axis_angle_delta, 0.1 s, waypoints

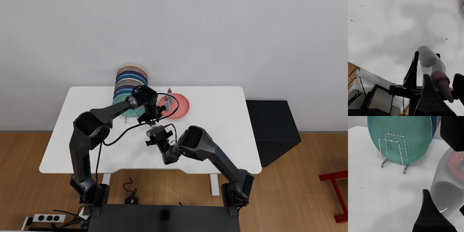R 318 62 104, 82 40 -41, 44 -90 1, 37. L 321 62 192, 0 0 -100, 54 -84 0, 34. Camera -152 -47 1011, 53 1 -85, 0 -100 -1

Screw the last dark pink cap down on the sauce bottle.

right position: 0.1 0.0 0.1; rotation: 0.86 0.49 -0.15 0.3; gripper: 0.0
left position: 0.0 0.1 0.0; rotation: -0.06 0.32 0.94 0.8; gripper: 1.0
